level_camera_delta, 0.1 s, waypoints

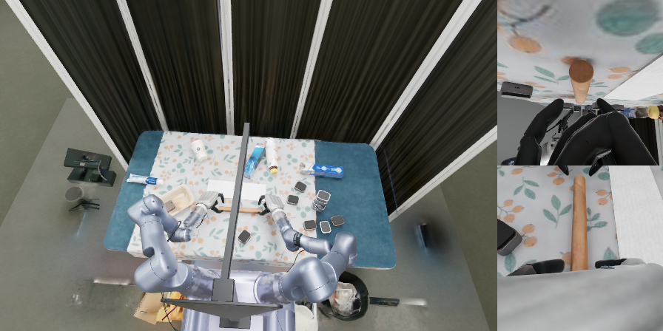R 68 1282 531, -76 65 2, 6 5 100, 36, tips -13 93 122, -25 123 140, -30 80 93, -38 85 71, -52 85 59. L -112 1283 540, 82 57 -8, 6 5 100, 37, tips 21 91 119, 42 123 137, 34 78 80, 43 82 63, 56 84 49. Camera 1329, 1 86 52, 100 -1 0

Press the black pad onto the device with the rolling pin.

R498500500500500500506t500500499i500499500r500500500 L500501498500500500506t500500499i500499500
